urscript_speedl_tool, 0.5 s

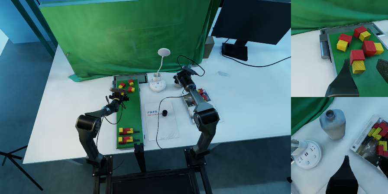R 248 846 624, 25 88 40, 79 5 -60, 60. L -193 949 622, 12 52 84, 99 0 -14, 57. Camera 1040, -1 85 53, 100 2 0

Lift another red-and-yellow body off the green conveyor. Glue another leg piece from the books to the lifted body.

speedl(in_tool([0.086, 0.126, 0.144, -0.46, 0.15, 0.86]), a=5) # right
rq_move(101) # right
speedl(in_tool([0.000, 0.000, 0.001, 0.01, 0.01, -0.01]), a=5) # left
rq_move(107) # left
